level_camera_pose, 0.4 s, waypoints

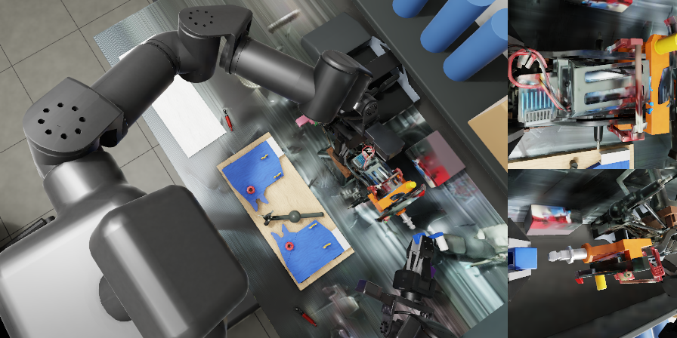R 401 873 -11, 32 10 94, 19 -98 4, 22. L 258 888 216, 23 91 -34, -83 0 -56, 76. Camera 1026, 0 98 19, 100 0 0
R600718247532510594519402504022 L564722304523591466417500444076

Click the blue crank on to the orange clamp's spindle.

R600719248509500600501400500000 L564722304523591466417500444035
